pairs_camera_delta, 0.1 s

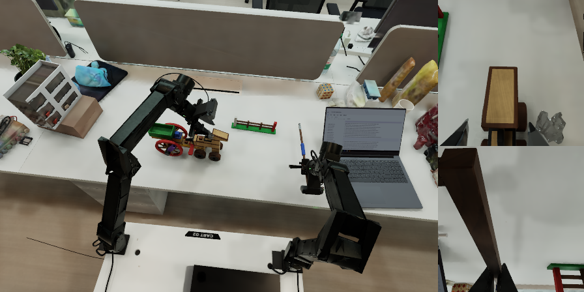R 348 80 918, 2 3 100, -100 -7 2, 7. L -32 -65 864, 68 48 56, -16 84 -52, 45. Camera 888, 2 -52 -85

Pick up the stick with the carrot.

R: position x=-24 y=-32 z=-35 rotation rx=+0.6 ry=-2.3 rz=-5.7 grip=-7 | L: position x=+0 y=+0 z=+0 rotation rx=+0.2 ry=+0.0 rz=+0.0 grip=+1
